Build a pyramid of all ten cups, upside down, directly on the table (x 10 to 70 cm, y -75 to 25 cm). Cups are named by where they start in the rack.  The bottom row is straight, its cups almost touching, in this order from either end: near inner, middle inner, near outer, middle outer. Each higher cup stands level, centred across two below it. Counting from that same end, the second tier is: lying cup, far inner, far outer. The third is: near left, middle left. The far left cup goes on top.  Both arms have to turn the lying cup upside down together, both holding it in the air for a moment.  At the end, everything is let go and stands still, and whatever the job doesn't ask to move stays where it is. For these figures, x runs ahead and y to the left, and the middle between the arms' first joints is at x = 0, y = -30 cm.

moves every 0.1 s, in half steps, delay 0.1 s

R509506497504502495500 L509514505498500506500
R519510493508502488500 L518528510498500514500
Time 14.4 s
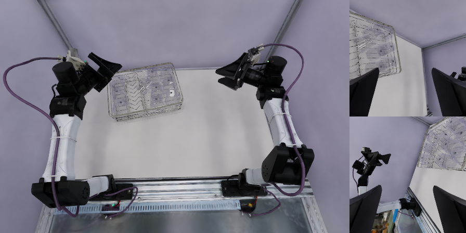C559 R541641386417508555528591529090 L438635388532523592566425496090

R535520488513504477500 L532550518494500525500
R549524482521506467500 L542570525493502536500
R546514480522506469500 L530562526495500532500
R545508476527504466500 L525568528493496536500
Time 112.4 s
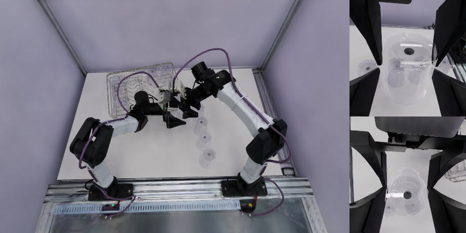C559 R505676364431572497497500600068 L509683366600500496496493400089

R495482515503510505490 L506502508498494501500
R495482517503510505490 L504504507498492501500
R495482517503510505490 L504504507498492501500
R495482515503508505490 L482504505498494501500
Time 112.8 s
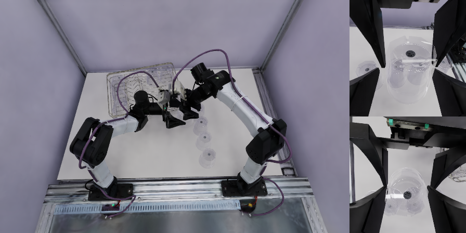C559 R505676364431572498498501600068 L510682366600500496496493400089

R494482513503506505490 L461506505
R495486509503504505490 L432506502
R496492505 L406508499
L410508494
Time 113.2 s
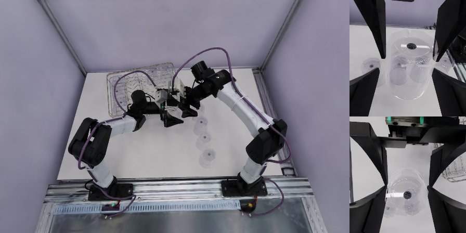C559 R503674366429571501500499600068 L503682369600500501501493400089

R506502500498504499490 L422510508498496506500
R511504503498510499490 L436512524498492508500
R515506507498512499490 L444516533497490510500
R523508513501520498490 L452518554497484511500
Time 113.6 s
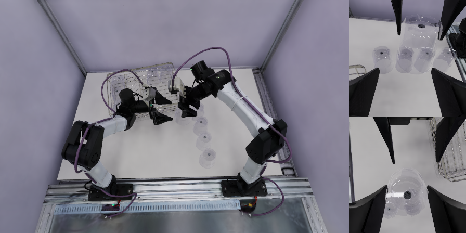C559 R503674366429570502503500600068 L492683373600502507507491401089

R532510520502528499490 L464512571496480513500
R537508524504534499490 L471516581496476513500
R539502529506536500490 L471530589491472516500
R538498534508538500490 L468546593488468517500
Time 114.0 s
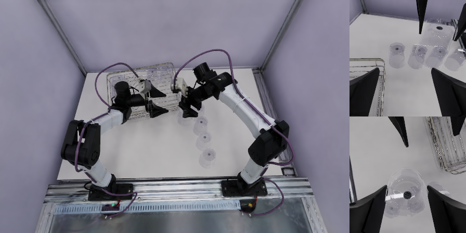C559 R507677368431571509515503599068 L488681385598506517518493402089

R537500536508538500490 L465548594486468519500
R537506536506540500490 L465542596488466517500
R538506534506540500490 L464538598490466518500
R539506537506540500490 L462538597490466518500
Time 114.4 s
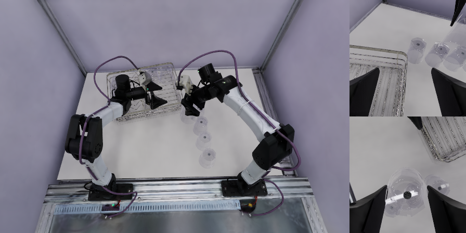C559 R511678372433572521532503595068 L484684399594513532533491406089

R539504537508540500490 L462538597490466518500
R540502539508540500490 L460538597490466518500
R541502538509540499490 L461538595490466518500
R541502538509540499490 L461540595490466518500
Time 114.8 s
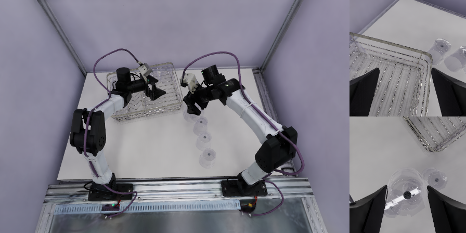C559 R515680375438572531548503588068 L480686414586520546548492413089

R541506538509542499490 L461540595490466518500
R543508538509542499490 L459540594490466518500
R543510538509542499490 L456540595490466518500
R544512541511542499490 L454540595490466518500
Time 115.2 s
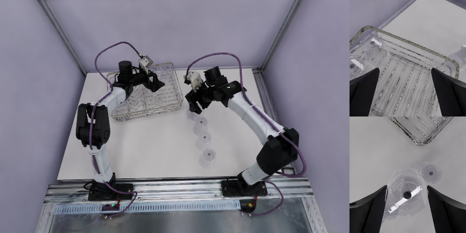C559 R519682379445573541562503578068 L476688428577527558562493422089

R543512538511542499490 L454542595490466518500
R540510535511536499490 L456544589490468518500
R534504531511532499490 L457546581491470516500
R531500530511526499490 L461544567489472515500
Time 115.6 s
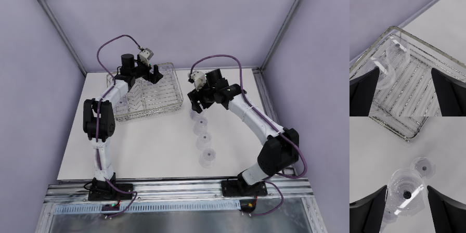C559 R523685382453573549574502568068 L472690443565533568573496432089

R528500525511522499490 L464542556490476514500
R523498520511518499490 L471534541493482510500
R520498517511512499490 L476530532493486508500
R517494513511510499490 L477530527494488506500
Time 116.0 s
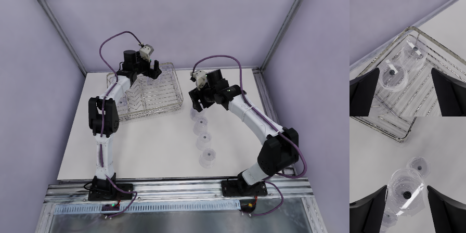C559 R525687384456573553578502562068 L469693450557537573580498440089

R515490511511506499490 L480526525494490506500
R515490511511506499490 L482526524494490506500
R516490509509506499490 L483526522494492505500
R514492508509504499490 L483524520496492505500
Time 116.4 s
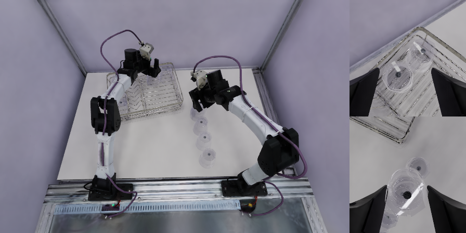C559 R525686384456572554579502561068 L468694454552539576582500443089

R510492509507502498490 L486526519494492505500
R505498506 L487524515494494505500
L488522511497496503500
L491520503
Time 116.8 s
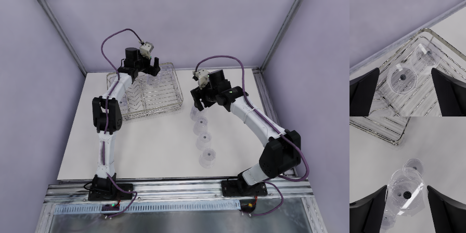C559 R527685385458570557580500560068 L467695456550540577584500446089

R498504499 L493520502
R499504498 L493520502
R499504498 L493520502
R499504498 L493520502
R499504498 L493518502
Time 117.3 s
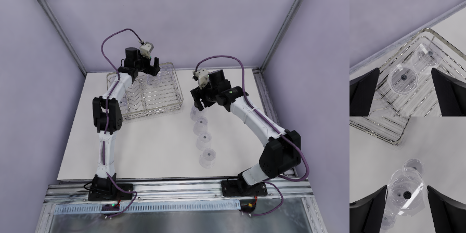C559 R527685385458570558580499560068 L467695456549541577584500446089

R498504499 L496514501
R499504498 L496508501
R499504498
R498504499
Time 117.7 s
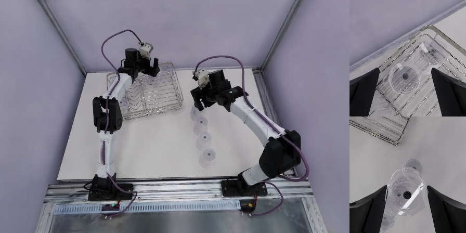C559 R527685385458570557580499560068 L466697456549542577584500446089

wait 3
R501514498496500499490 L500520500500500500494
R501524498 L500534500500500500494
R501532496495502496490 L500542500
R499528498495500496490 L499526504
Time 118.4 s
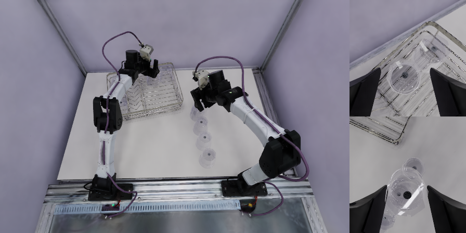C559 R527687384458571556580499560068 L465702455549544576584499446084

R497520503 L500514506
R498516508 L501510509
R498516506 L500512506
R498518506 L500514506
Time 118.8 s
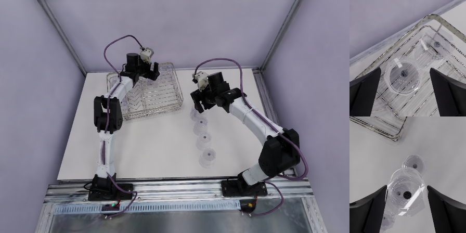C559 R527690384459572555580499560068 L465705456549543576584500446084

R498518506 L501516504
R496516507 L501518504
R496514507 L501516504
R496510505 L501510504
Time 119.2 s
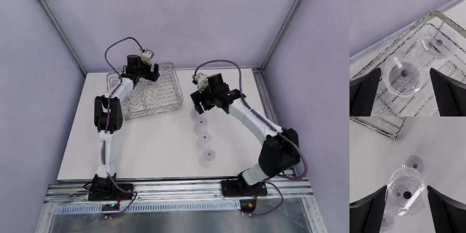C559 R527691384459572555580499560068 L465708456549543576584500446084

R498508506 L501504504
R498506506 L501500504
R499506504 L501498504
R499506504
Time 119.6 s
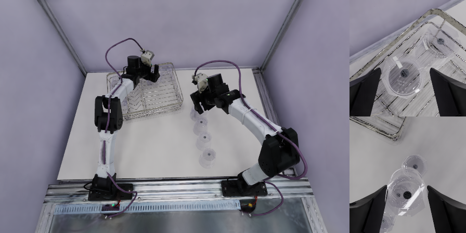C559 R527692385459572556580499560068 L465708456549542576584500446084

R499506504
R499504502
hold
hold
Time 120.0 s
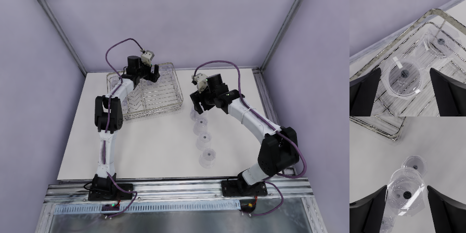C559 R527693385459572555580499560068 L466709456549542577584500446084

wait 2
R500504500
R498508499
R498508499
R498504501
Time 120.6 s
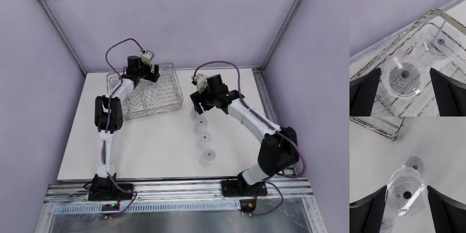C559 R527694385459573555580499560068 L466709456549542577584500446084

hold
hold
hold
hold
